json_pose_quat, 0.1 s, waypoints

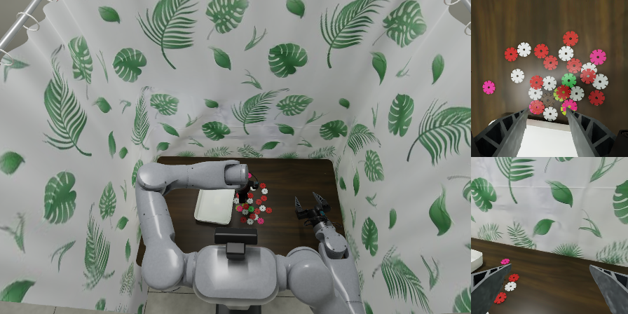R 356 -285 213, 93 28 -24, 28 -96 1, 78. L 397 -24 144, 14 -18 -97, -99 1 -15, 39. Camera -122 -12 1320, 52 3 -85, 3 -100 -1
{"right": {"position": [0.356, -0.285, 0.213], "rotation": [0.087, -0.779, -0.115, -0.611], "gripper": 0.078}, "left": {"position": [0.397, -0.024, 0.144], "rotation": [0.013, 0.693, -0.712, 0.116], "gripper": 0.039}}

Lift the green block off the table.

{"left": {"position": [0.395, -0.045, 0.134], "rotation": [0.001, 0.643, -0.762, 0.073], "gripper": 0.038}}
